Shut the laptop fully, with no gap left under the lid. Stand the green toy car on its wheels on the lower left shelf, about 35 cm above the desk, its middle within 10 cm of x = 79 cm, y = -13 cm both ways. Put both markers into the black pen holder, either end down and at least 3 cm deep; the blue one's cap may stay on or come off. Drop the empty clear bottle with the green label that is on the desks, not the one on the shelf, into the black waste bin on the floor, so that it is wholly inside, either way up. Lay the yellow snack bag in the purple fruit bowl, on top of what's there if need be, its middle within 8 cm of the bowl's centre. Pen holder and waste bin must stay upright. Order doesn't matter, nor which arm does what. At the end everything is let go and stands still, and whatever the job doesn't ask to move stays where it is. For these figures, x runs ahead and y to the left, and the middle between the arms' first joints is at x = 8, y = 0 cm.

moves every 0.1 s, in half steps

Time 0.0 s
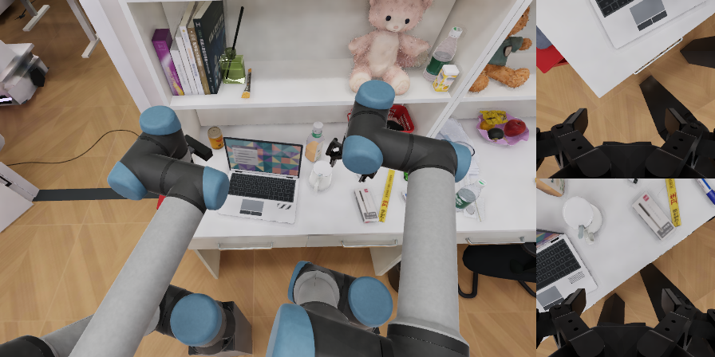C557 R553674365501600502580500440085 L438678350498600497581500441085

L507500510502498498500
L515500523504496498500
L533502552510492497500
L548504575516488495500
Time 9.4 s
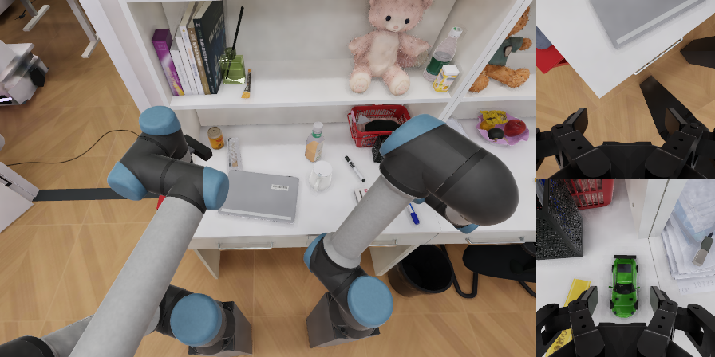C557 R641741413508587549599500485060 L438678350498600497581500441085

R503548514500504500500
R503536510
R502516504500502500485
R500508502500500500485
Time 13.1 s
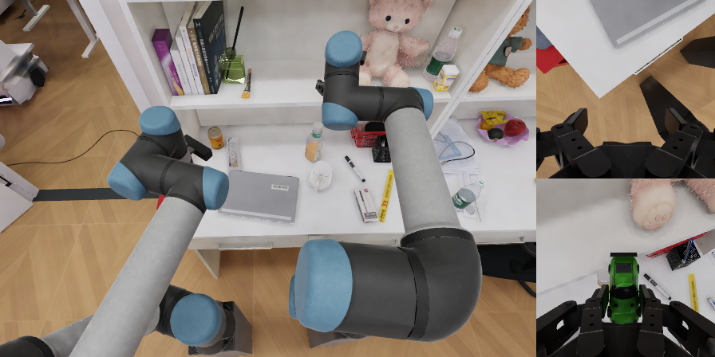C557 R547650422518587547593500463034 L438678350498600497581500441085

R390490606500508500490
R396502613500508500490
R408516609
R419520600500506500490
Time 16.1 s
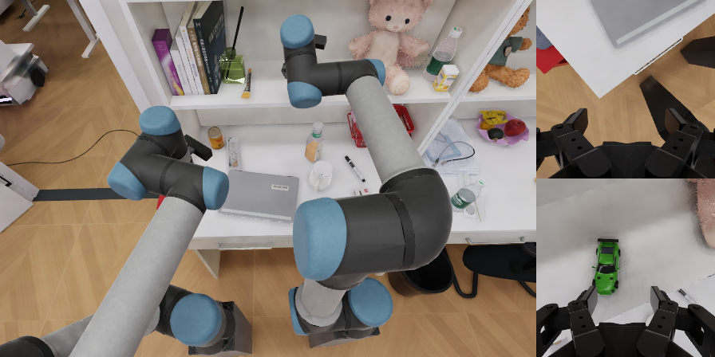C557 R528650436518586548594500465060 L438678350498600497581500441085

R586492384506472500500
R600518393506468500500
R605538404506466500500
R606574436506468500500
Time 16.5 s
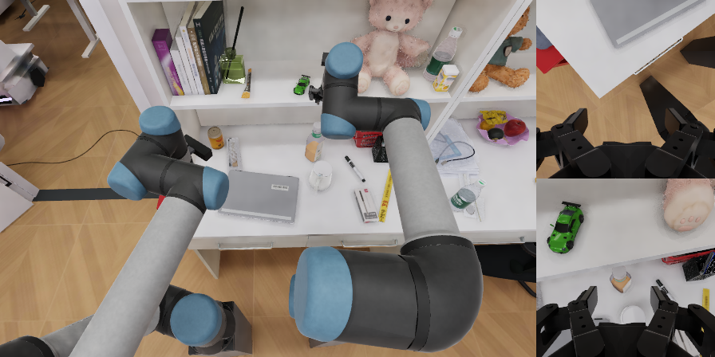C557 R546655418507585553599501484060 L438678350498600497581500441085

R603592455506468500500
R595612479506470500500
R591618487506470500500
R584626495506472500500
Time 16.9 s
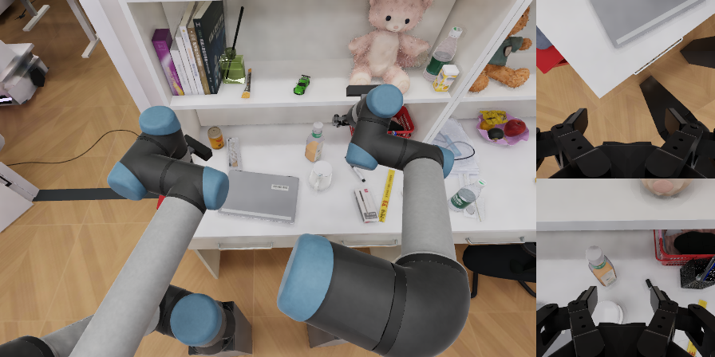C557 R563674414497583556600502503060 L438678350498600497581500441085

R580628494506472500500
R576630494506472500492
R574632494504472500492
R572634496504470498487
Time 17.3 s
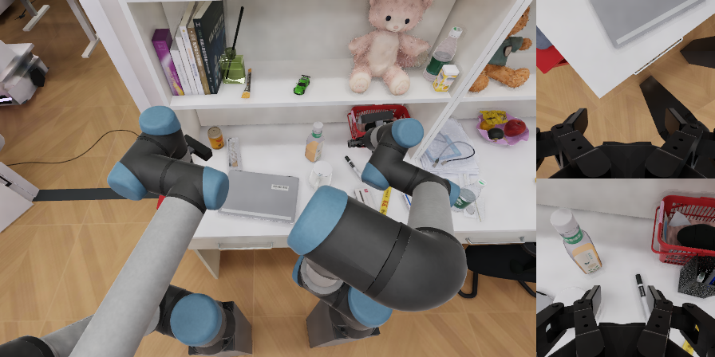C557 R577698413487581557598501521052 L438678350498600497581500441085

R570636496504472498495
R566638494506472500491
R562640493504476502500
R542628494502482500495
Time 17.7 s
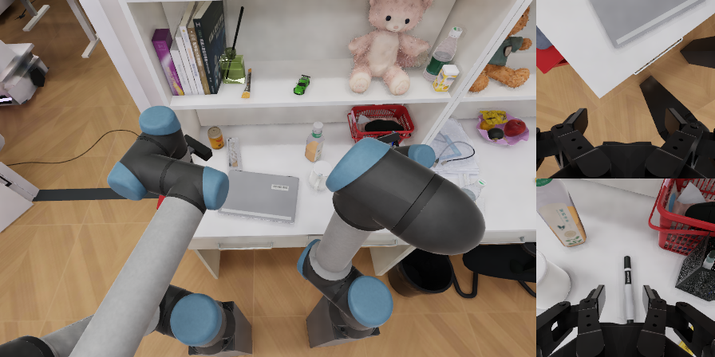C557 R589722412477579557593500537043 L438678350498600497581500441085

R526616497502488500500
R508582498
R504558498
R498524498
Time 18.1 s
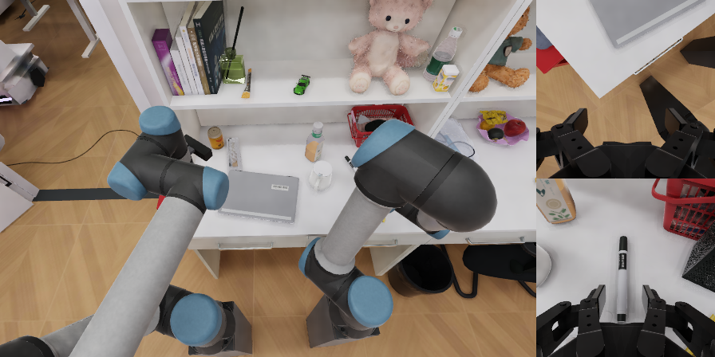C557 R592737412475579556591500541042 L438678350498600497581500441085

R498510498
hold
hold
R498508498
R498516498
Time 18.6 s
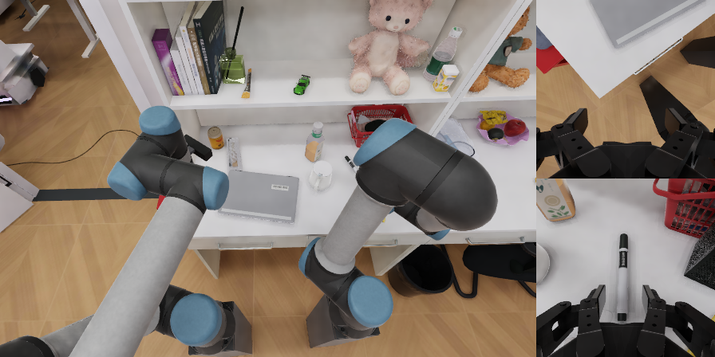C557 R591738412475579556591500541042 L438678350498600497581500441085

R498534498500502500500
R498546498
R496544498
R496532498
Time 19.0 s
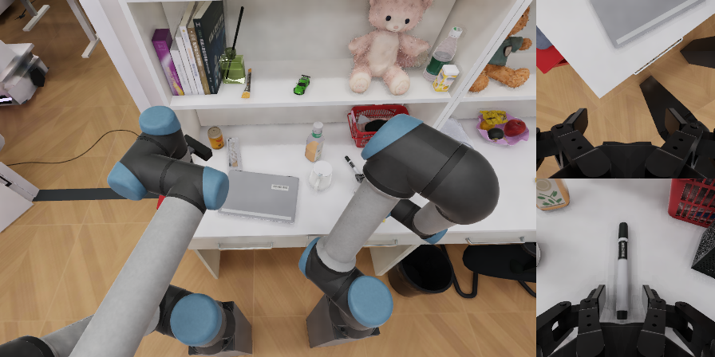C557 R591745412476579557592500540042 L438678350498600497581500441085

R496514498500502500481
R498506498500502500481
R498500500500500500460
R498500500498500500473
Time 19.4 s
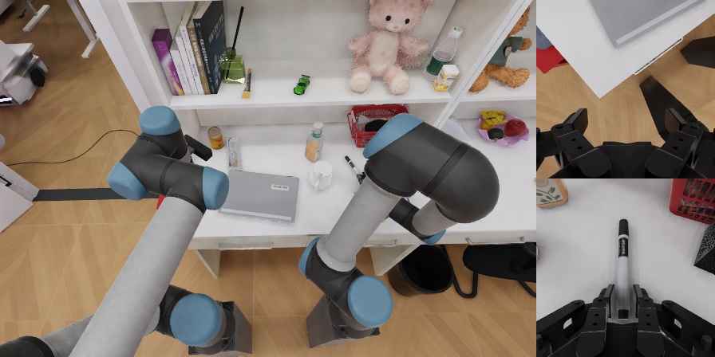C557 R591746412476579557592500539018 L438678350498600497581500441085

R498498500500500500478
R500498500500500500487
R500498500500498500487
R500500500500500500487
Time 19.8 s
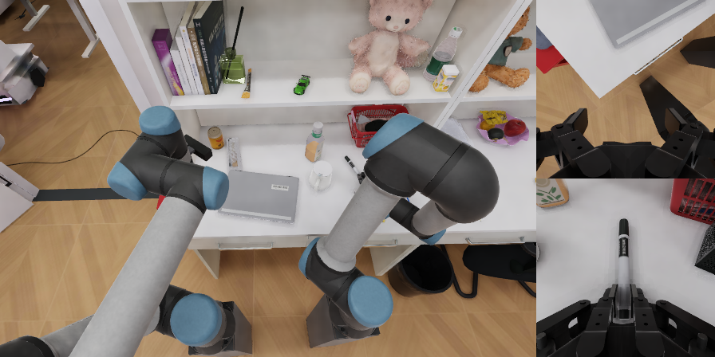C557 R591746412476579556592500540014 L438678350498600497581500441085

hold
hold
hold
hold
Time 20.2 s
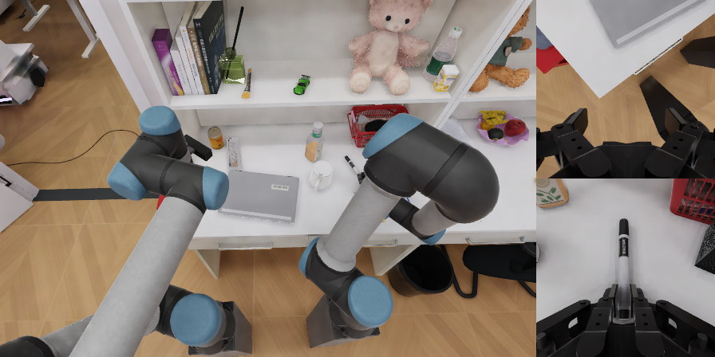C557 R591746412476579557592500539014 L438678350498600497581500441085

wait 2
R502486500
R500470500
R504438496499492488490
R506418494499486478490
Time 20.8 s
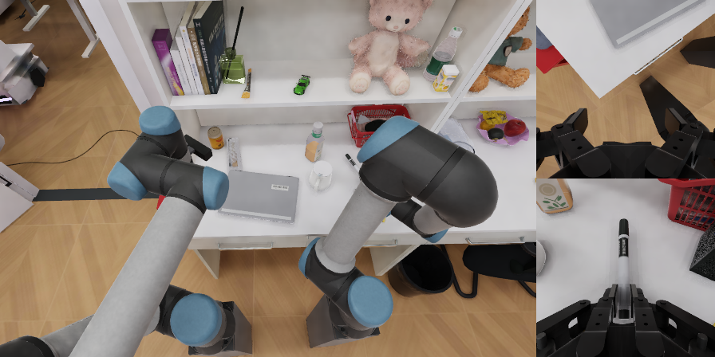C557 R591739411477580556591497541014 L438678350498600497581500441085

R513410487498472454490
R515418483499462438490
R517426479498454424490
R517430479498454424490
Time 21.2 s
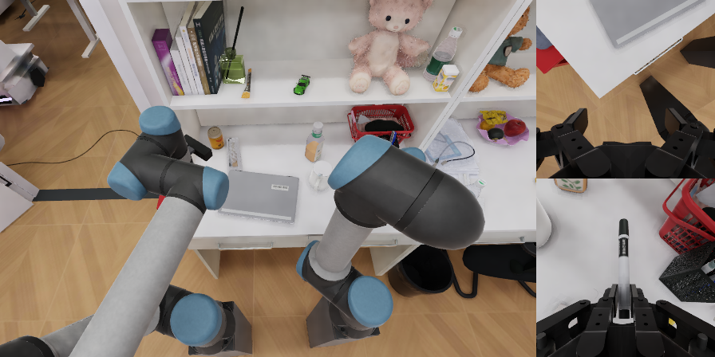C557 R594725408497585552571465561014 L438678350498600497581500441085

R517434479496454424490
R517436479496454424490
R517436485498454424490
R517438487498454424490
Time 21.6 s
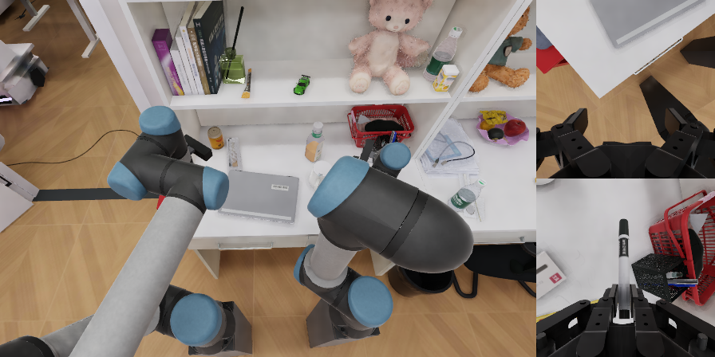C557 R598713405523581554528442576014 L438678350498600497581500441085

R516438495498454424490
R516440499496454424490
R516442509496454424490
R517446513496454424490
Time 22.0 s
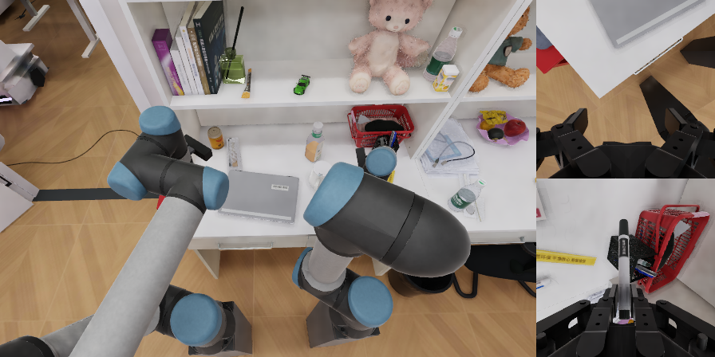C557 R601701406543566562476442578014 L438678350498600497581500441085

R517448523496454424490
R517450527496454424490
R514452537496454424490
R516454543498454424490
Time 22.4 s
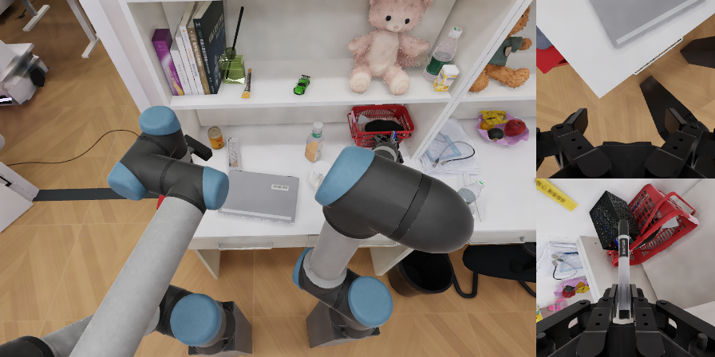C557 R604691411549544575431467565014 L438678350498600497581500441085

R515456551496454424490
R517456555496454424490
R514468567490456433490
R514480577483460441490
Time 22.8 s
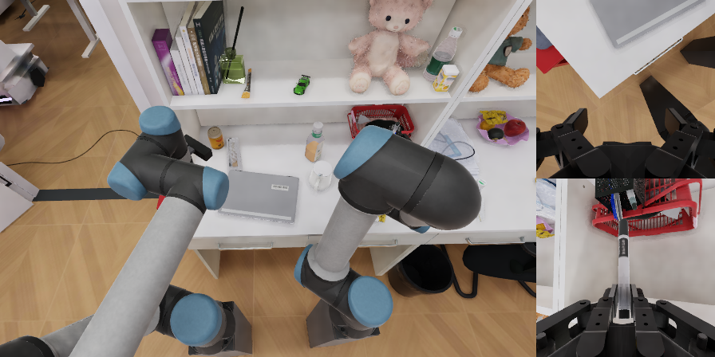C557 R607684422542526587409506542014 L438678350498600497581500441085

R507512591472474468490
R505534596467486488490
R500540576470496504490
R499530552480498503490
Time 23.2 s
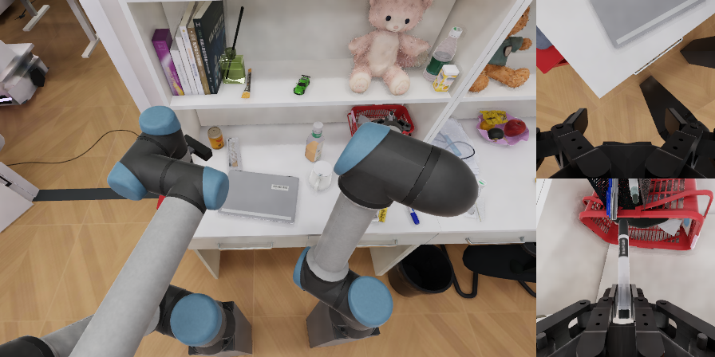C557 R608689437536538585407520530014 L438678350498600497581500441085

R497516522490500501490
R497508512
hold
hold
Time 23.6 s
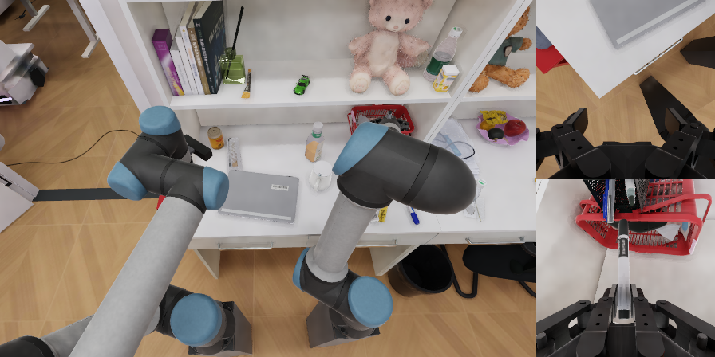C557 R608690439536541584407521530014 L438678350498600497581500441085

hold
R498508502496500500490
R496516504492500502490
R503538518478500505490
R510554531468500508490
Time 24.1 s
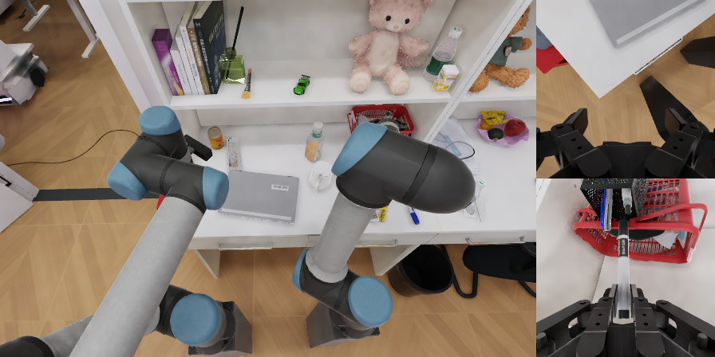C557 R608694441535549580406522528014 L438678350498600497581500441085

R514572529470498506490
R513580519480500505490
R516586507490500503490
R518584501494500502490
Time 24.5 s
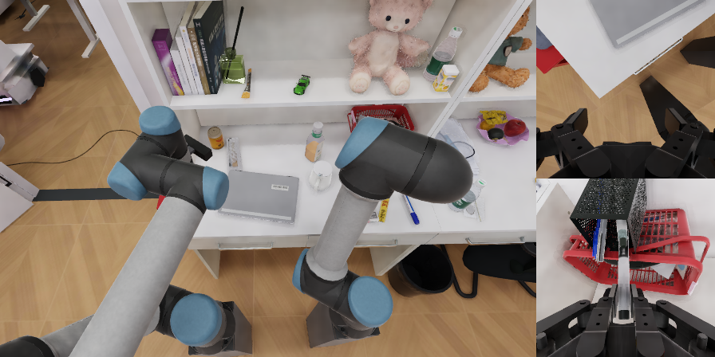C557 R610708444533559573406522525014 L438678350498600497581500441085

R516568497
R512556497
R506528496
R502516496
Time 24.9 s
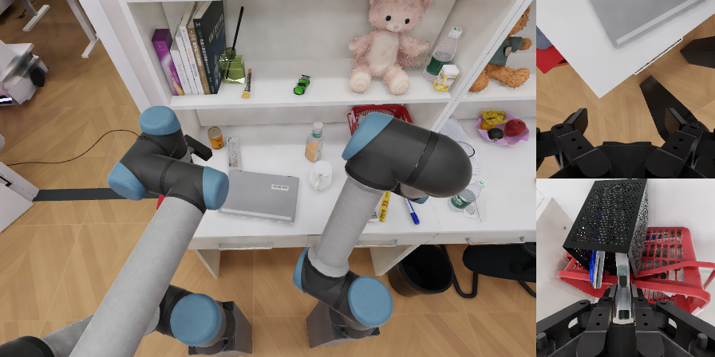C557 R612717444533560573406522524014 L438678350498600497581500441085

R500502496
hold
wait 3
R500500500500500500522
R500498500500500500522
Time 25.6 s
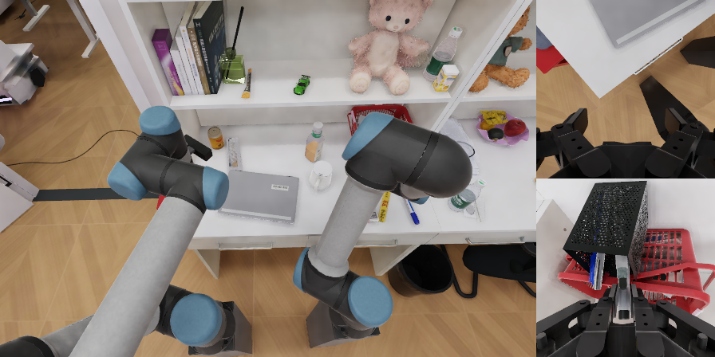C557 R612717443533560573406522524018 L438678350498600497581500441085

R500498500500500500522
R500498500500500500513
hold
hold
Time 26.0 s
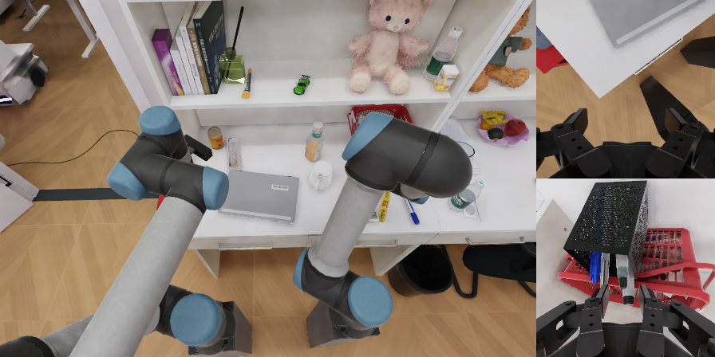C557 R612717443533560573406522524035 L438678350498600497581500441085

hold
R496488494
R495478486
R488454463
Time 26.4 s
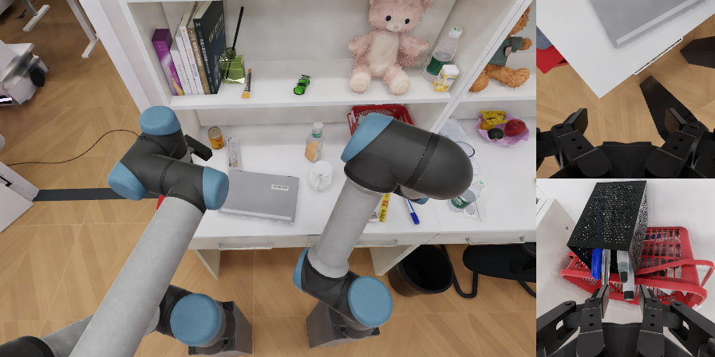C557 R611714442533560573406522524035 L438678350498600497581500441085

R483438449496500502500
R488446423478498505500
R499468412459496510500
R516494387437492513500
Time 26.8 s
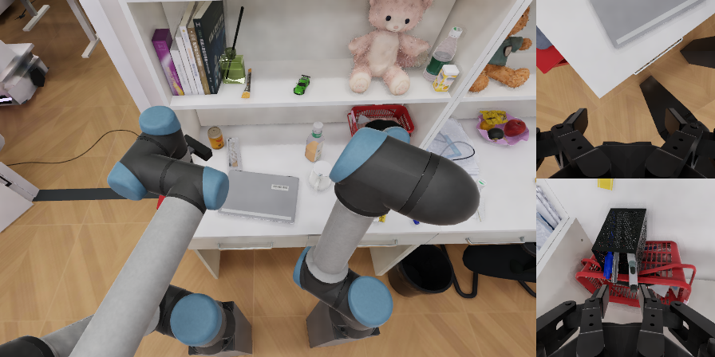C557 R610707428529573562404522519035 L438678350498600497581500441085

R525502377425490516500
R543516374417488518500
R554526383417488518500
R566548393417488518500
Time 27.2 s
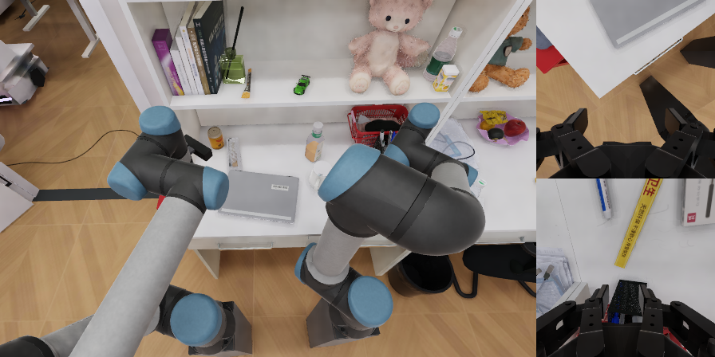C557 R617711405516597519401516502035 L438678350498600497581500441085

R570558400417488518500
R569578410419490518506
R567586413421490516506
R545598440443492511506
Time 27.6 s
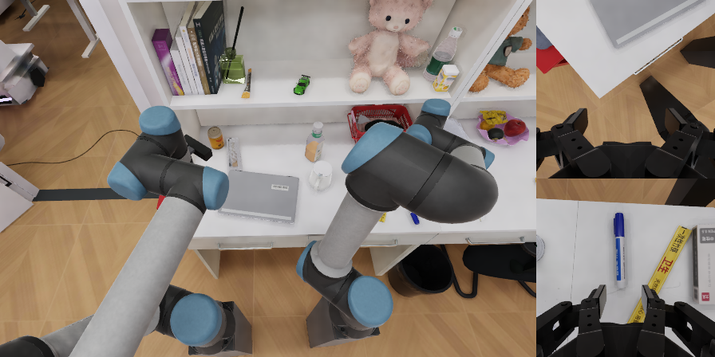C557 R629724389506595470401503490041 L438678350498600497581500441085

R528600465466494506500
R511580489490498503500
R506558496
R502526500
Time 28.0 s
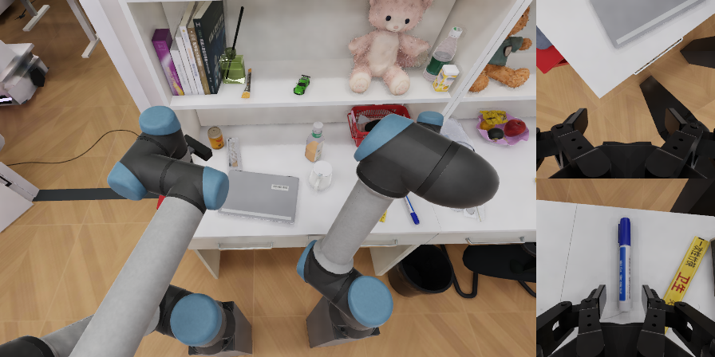C557 R631737386504592462401500488041 L438678350498600497581500441085

R500514500
R498504500
R500504500
hold
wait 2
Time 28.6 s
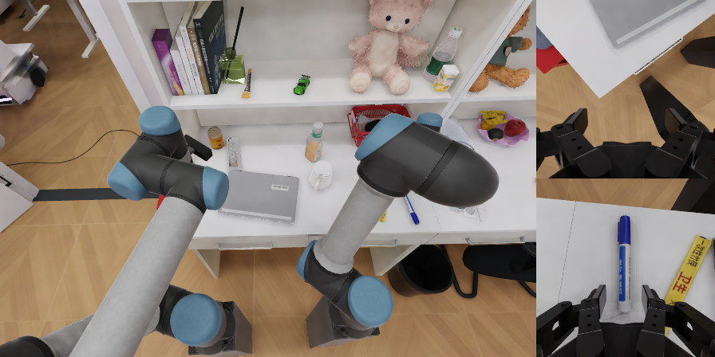C557 R631738386504592462401500488041 L438678350498600497581500441085

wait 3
R500508500
R500516500
R498534498
R498546498
R498544498498502500500
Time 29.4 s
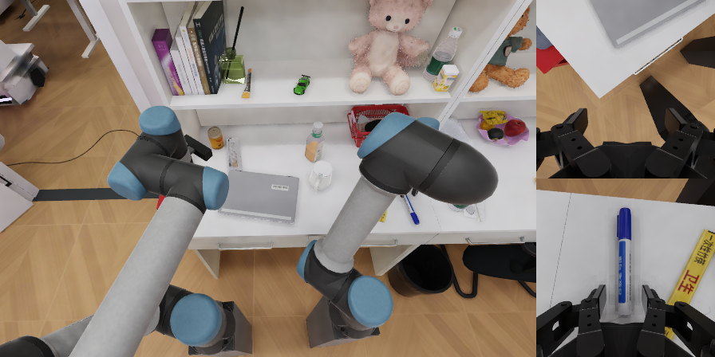C557 R631744386504592462401500488041 L438678350498600497581500441085

R498532498
R498516498498502500482
R498506498500500500482
R500500500500500500460
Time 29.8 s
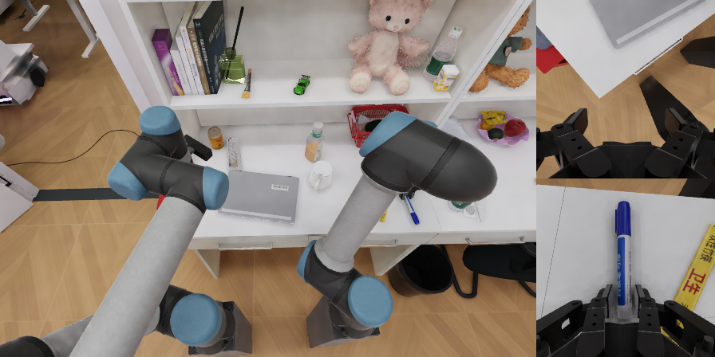C557 R631747385504592461401500489024 L438678350498600497581500441085

R500498500500500500474
R500496500500500500478
R500498500500500500484
R500498500500500500484
R500498500500500500484
R500486500
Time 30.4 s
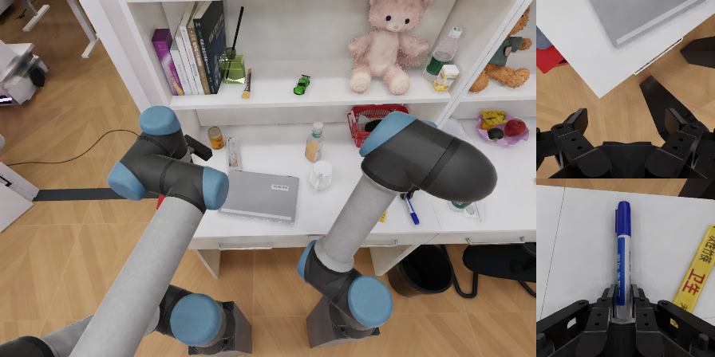C557 R631747385504592461401500489016 L438678350498600497581500441085

R500474500
R498440506508502498490
R495416510518502497490
R487396523545508490490
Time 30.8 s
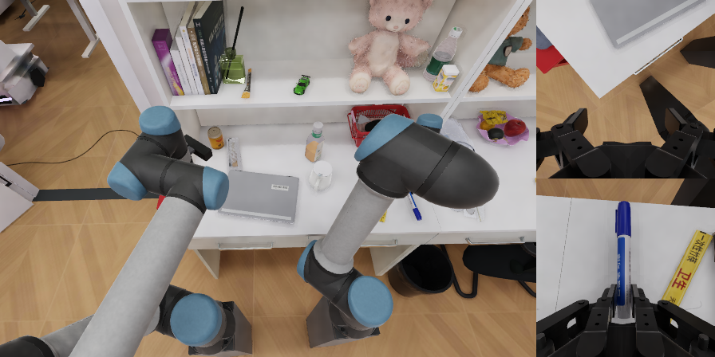C557 R630736387505594468400502491016 L438678350498600497581500441085

R480396533563510485490
R476398541577514482490
R476402543579514482490
R474406543581514484490
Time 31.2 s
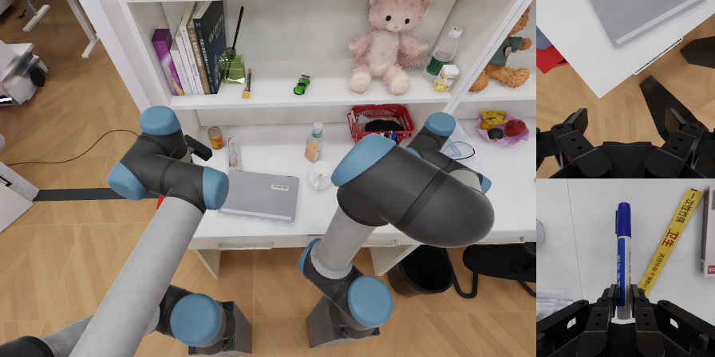C557 R626718394514598513401514502016 L438678350498600497581500441085

R474408545579514484490
R473412549579514484490
R471416553579514484490
R469420558579514484490
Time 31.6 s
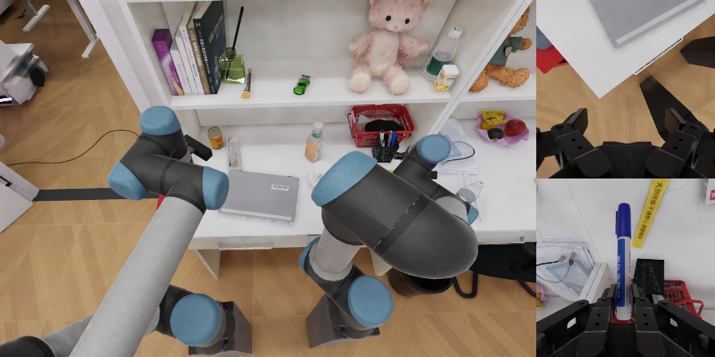C557 R621702403527578556404519520016 L438678350498600497581500441085

R469424562579514484490
R466432570579514484490
R464438574579514484490
R465452588565514487490
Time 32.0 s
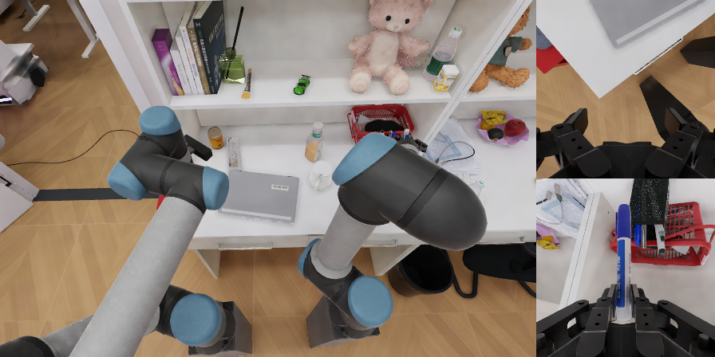C557 R615689416540539583408515537016 L438678350498600497581500441085

R469464598552512493490
R478490605518508501490
R489510600493504510490
R496518574479500511490
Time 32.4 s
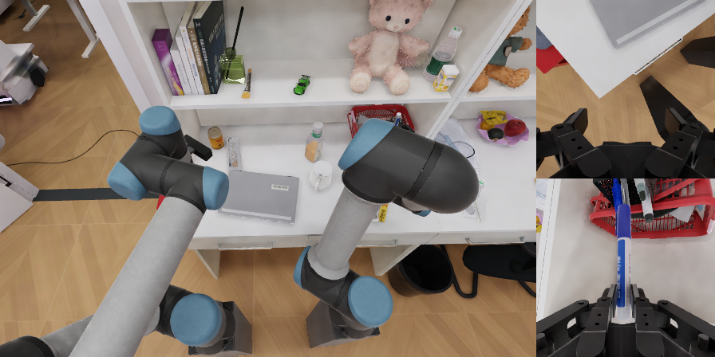C557 R612687434543531585410510543016 L438678350498600497581500441085

R499512550486500507490
R499508522492500504490
R499504510
hold
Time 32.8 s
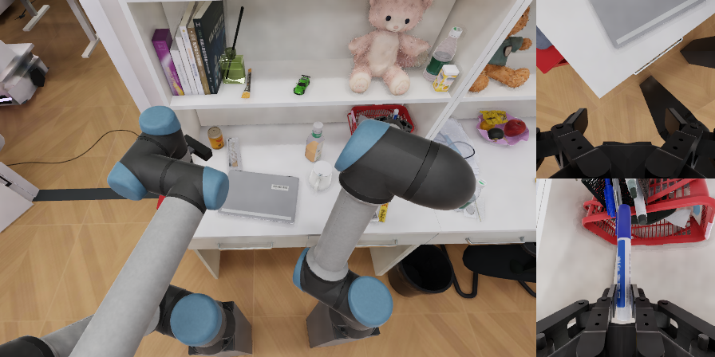C557 R612689438543536583410509542016 L438678350498600497581500441085

hold
hold
R498510502
R498522502
R496546502
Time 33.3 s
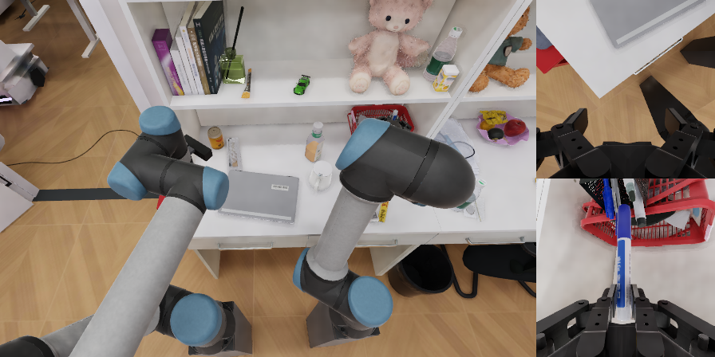C557 R612691439543536583410509542016 L438678350498600497581500441085

R496564500
R496578500
R498578498
R502578498
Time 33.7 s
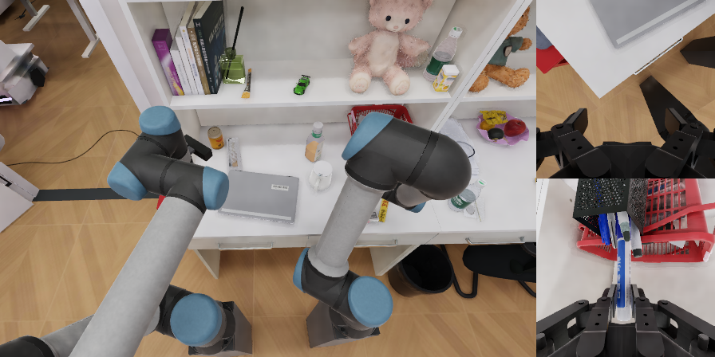C557 R611703439543536583410509542016 L438678350498600497581500441085

R504578498
R504564498
R504546498
R504522498
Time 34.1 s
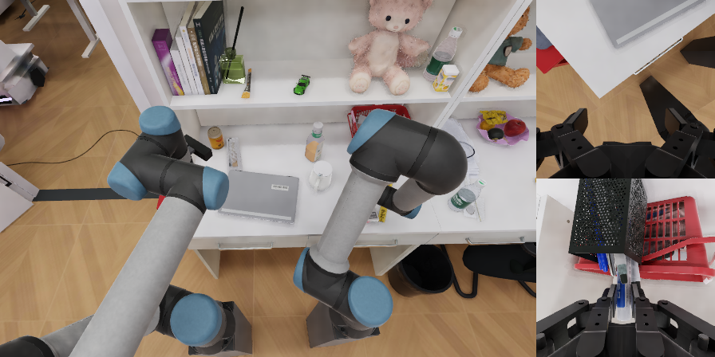C557 R612713439542536583410509542016 L438678350498600497581500441085

R502512498
hold
hold
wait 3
R502500500500498498517
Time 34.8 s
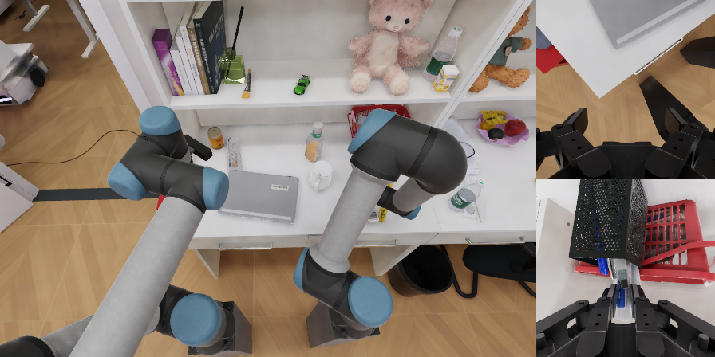C557 R612714439542536583410509542016 L438678350498600497581500441085

R502498500500498498517
R500498500500500500517
R500500500500500500510
hold
